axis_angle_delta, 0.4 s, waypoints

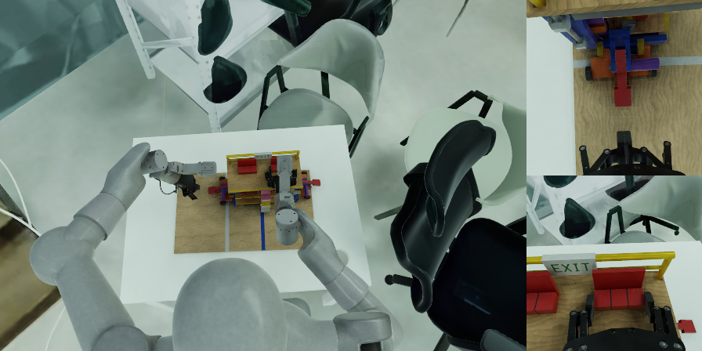R 518 -122 156, 87 -3 -49, -2 -100 3, 59. L 520 160 64, 6 -37 -93, -100 0 -6, 0. Camera 18 -35 1278, 40 -2 -92, -7 -100 -1

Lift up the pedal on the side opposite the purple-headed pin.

right position: 0.0 0.0 0.0; rotation: 0.17 -0.58 0.80 0.2; gripper: 1.8
left position: -0.1 -1.7 0.5; rotation: -0.92 0.39 0.02 6.0; gripper: 4.0
